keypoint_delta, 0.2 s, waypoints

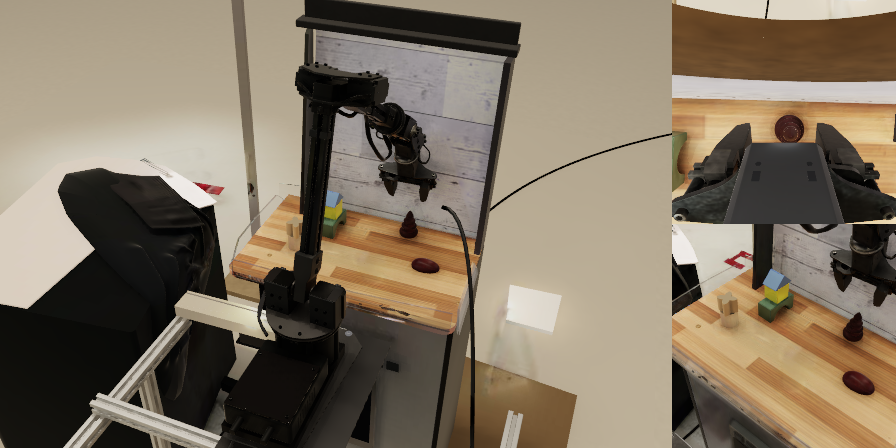R 130 630 988, 14 92 35, 94 -1 -35, 50. Camera 723, 0 58 81, 100 0 0

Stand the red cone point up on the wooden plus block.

R506519497497500502504501495
